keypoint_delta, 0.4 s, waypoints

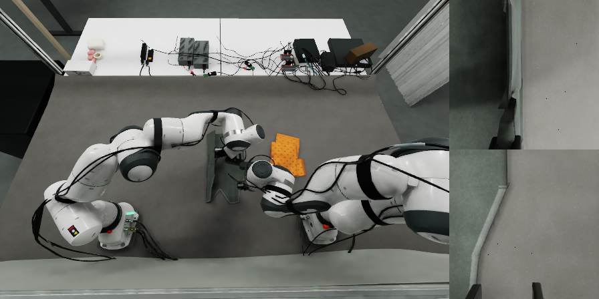R 145 967 188, 0 100 0, 100 0 2, 40. L -28 984 379, -56 83 -1, -82 -56 -3, 12. Camera 1060, 2 92 39, 100 -2 0

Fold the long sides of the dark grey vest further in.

R500500500 L499497497510506499490493498
